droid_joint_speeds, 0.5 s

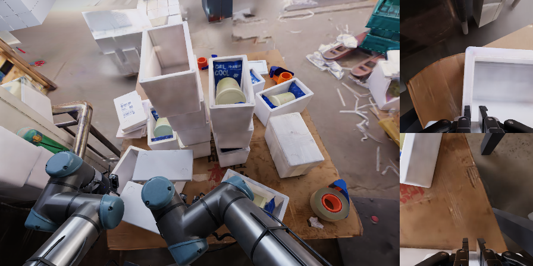R joints 137 -72 106 -123 -87 -39, 266 200 189, -5 1 -100, -100 7 5, 15. L joints 98 -105 139 -121 -89 102, 280 485 196, -4 2 -100, 100 -6 -5, 15. Camera 203 22 919, 50 23 -84, 23 -96 -12

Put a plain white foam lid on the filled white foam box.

[0.00, 0.00, -0.01, 0.01, 0.00, 0.00, 0.83, -0.01, -0.01, 0.00, 0.01, 0.00, -0.01, 0.83]
